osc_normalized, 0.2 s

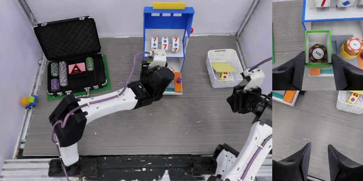R 197 -336 250, 79 21 -57, 26 -97 0, 30. L 356 -40 217, 95 -2 -31, -5 -100 -6, 48. Camera -168 15 970, 49 1 -87, -1 -100 -2

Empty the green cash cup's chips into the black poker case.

[0.000, 0.000, 0.000, 0.000, 0.000, 0.000, 0.32, -0.041, 0.201, 0.096, 0.036, -0.006, 0.017, 0.06]
